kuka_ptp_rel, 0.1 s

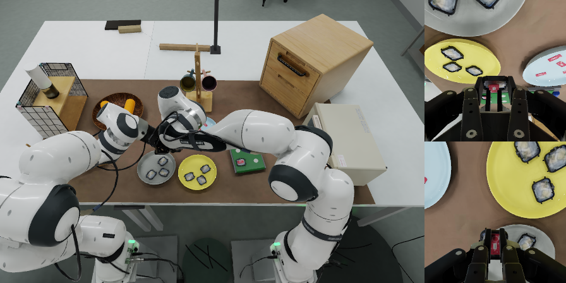R joints 44 19 7 -99 -1 116 143, 391 118 126, -1 0 -100, -100 -2 1, 13. L joints -7 -16 -12 -150 -59 129 -67, 392 151 119, 1 -64 -77, 100 2 -1, 37. Camera -156 -12 1037, 53 -2 -85, -1 -100 2

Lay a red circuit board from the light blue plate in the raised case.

R: PTP_REL {A1 0.01, A2 -0.02, A3 -0.01, A4 -0.07, A5 0.00, A6 0.04, A7 0.11}
R: GRIP(5.5)
L: PTP_REL {A1 0.00, A2 -0.02, A3 0.00, A4 -0.05, A5 0.00, A6 0.00, A7 0.00}
L: GRIP(0.0)
